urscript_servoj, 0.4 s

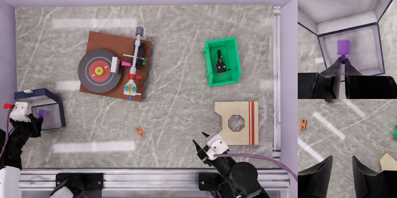R joints 24 47 43 -32 -13 -8, 223 -166 189, 63 53 -57, 64 -77 0, 37. L joints 37 82 44 -22 24 35, 277 451 60, 62 -4 -78, -8 -100 -1, 6. Camera 359 1 856, 0 1 -100, 0 -100 -1
servoj([0.4212, 0.8156, 0.7472, -0.5641, -0.2238, -0.1423]) # right
rq_move(146) # right
servoj([0.6450, 1.4307, 0.7633, -0.3760, 0.4107, 0.6169]) # left
rq_move(236) # left

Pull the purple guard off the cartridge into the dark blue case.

rq_move(143) # right
servoj([0.6647, 1.4780, 0.7373, -0.3049, 0.4757, 0.6487]) # left
rq_move(255) # left
